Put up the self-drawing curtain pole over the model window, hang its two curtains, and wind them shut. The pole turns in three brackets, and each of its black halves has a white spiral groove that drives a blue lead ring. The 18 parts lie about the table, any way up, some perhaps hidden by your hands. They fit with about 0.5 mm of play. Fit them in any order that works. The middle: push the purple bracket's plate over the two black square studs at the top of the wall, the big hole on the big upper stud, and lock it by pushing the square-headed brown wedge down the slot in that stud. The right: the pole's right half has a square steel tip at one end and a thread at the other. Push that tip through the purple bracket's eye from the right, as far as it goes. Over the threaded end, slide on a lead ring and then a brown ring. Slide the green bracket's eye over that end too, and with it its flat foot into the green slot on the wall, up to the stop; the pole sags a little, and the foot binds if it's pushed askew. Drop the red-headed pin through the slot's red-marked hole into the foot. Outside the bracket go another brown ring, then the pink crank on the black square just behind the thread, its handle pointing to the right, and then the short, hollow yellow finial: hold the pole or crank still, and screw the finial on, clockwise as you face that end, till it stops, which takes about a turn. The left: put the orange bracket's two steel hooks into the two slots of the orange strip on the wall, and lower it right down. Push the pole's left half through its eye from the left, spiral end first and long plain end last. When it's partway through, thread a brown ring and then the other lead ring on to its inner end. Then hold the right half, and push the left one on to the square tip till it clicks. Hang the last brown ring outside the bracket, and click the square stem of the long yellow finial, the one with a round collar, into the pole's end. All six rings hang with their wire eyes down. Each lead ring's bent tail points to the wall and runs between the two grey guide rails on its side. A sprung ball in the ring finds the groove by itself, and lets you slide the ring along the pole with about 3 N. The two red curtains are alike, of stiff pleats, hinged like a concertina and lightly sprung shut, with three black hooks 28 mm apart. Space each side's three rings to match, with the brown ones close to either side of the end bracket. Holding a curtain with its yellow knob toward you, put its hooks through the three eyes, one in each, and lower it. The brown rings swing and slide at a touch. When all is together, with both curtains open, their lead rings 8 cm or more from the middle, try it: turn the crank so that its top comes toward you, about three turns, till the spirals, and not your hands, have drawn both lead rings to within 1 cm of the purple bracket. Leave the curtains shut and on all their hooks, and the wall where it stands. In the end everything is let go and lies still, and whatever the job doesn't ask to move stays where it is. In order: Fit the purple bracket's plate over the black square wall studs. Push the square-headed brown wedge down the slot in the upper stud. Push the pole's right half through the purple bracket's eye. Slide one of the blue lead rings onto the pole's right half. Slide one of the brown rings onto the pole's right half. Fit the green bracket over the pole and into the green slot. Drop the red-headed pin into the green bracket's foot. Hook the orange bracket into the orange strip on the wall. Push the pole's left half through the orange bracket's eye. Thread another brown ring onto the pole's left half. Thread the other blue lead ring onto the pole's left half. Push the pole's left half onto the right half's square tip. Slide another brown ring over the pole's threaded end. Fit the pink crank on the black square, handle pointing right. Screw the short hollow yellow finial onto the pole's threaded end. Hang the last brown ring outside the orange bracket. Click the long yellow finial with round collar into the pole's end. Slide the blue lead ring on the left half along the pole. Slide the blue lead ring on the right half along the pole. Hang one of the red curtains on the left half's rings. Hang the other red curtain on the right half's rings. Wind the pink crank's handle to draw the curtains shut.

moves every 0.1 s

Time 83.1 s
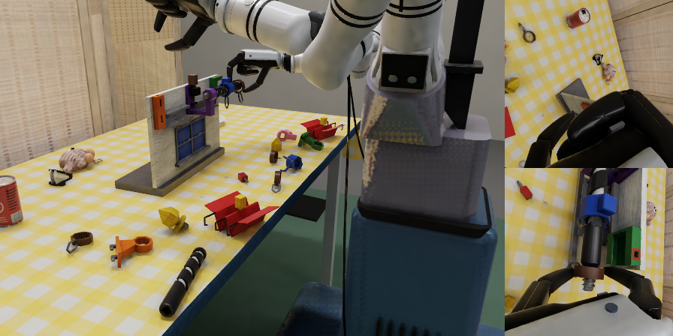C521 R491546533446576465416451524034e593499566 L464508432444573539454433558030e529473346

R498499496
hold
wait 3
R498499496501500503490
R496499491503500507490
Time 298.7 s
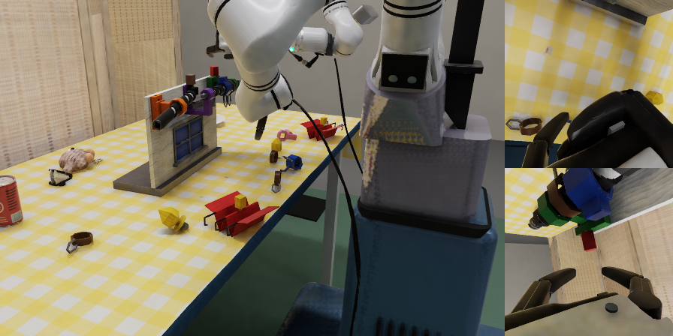C521 R480526530448551569415481451030e540472539 L505567502502596528512472595044e497500392

L515523520497504497500
L509515513498503499500
L506512510498502500500
L506512510498501499500
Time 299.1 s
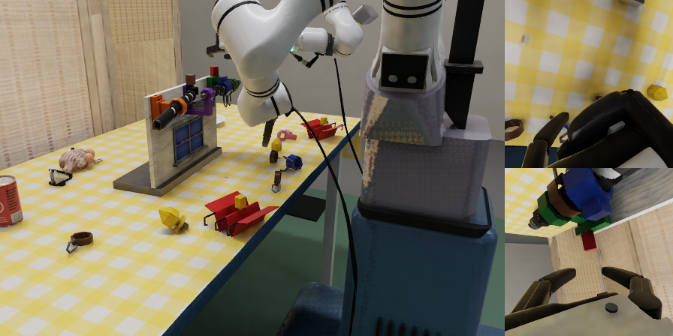C521 R480526530448551569415481451030e540472539 L509573508505597525515474595044e497503400

L506512510498501499500
L505510508498501499500
L503508506
L503507505498500499500
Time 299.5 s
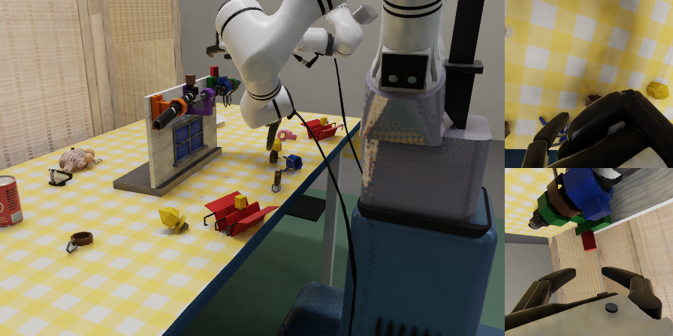C521 R480526530448551569415481451030e540472539 L512577511507597523517476596044e498505405

L502507504
L501506505
L501506505499500499500
L502505504
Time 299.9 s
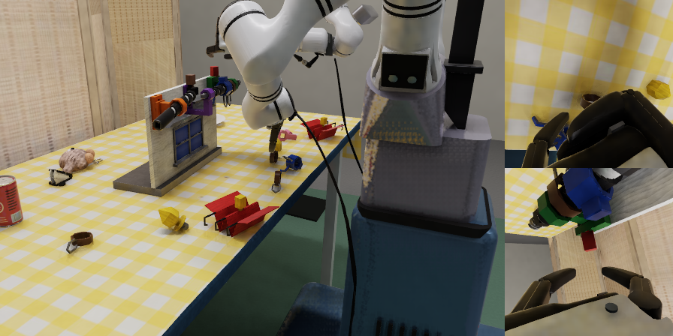C521 R480526530448551569415481451030e540472539 L513578513508597522517477596044e499506407

L500504502
L499502500
L497501499
L497501499
L498501500
L498501500
L497501500
L497501499
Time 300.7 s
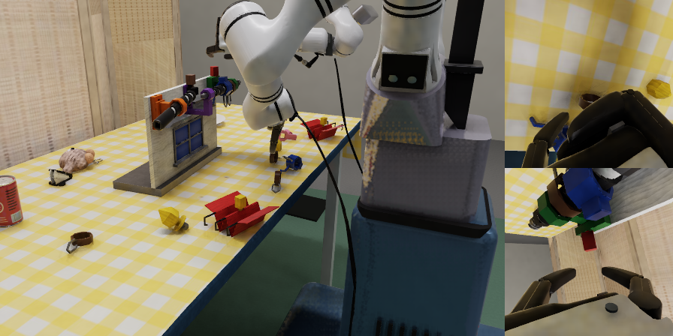C521 R480526530448551569415481451030e540472539 L514579513508597522517477596044e499506408

L497501499
L497501499
L497501499
L497501499
L498501500
hold
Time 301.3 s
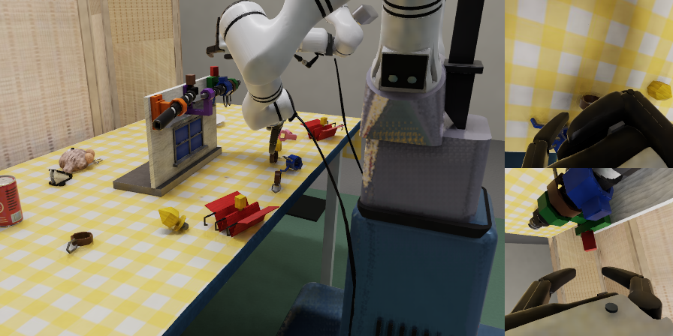C521 R480526530448551569415481451030e540472539 L513579513508597522517477596044e499506408

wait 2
L501499502499501500500
L502497503
L501497502
hold
